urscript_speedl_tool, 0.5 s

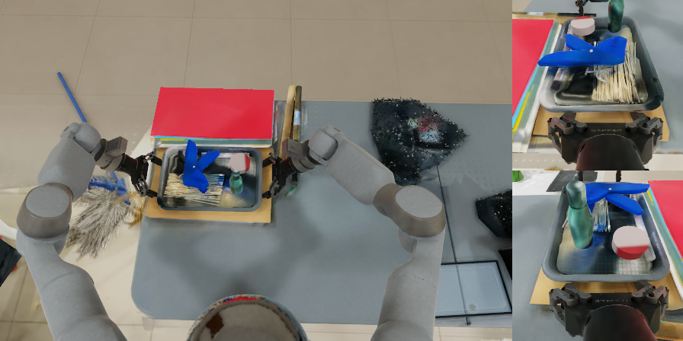R 2 1225 595, -63 78 0, 1 0 100, 102. L -289 1221 597, 63 78 -2, -2 0 -100, 102. Camera 1253, 0 89 46, 100 0 0

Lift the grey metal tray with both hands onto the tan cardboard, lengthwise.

speedl(in_tool([-0.028, -0.001, -0.058, -0.01, -0.12, -0.01]), a=5) # right
rq_move(1) # right
speedl(in_tool([-0.028, -0.002, -0.059, -0.01, -0.12, 0.00]), a=5) # left
rq_move(0) # left
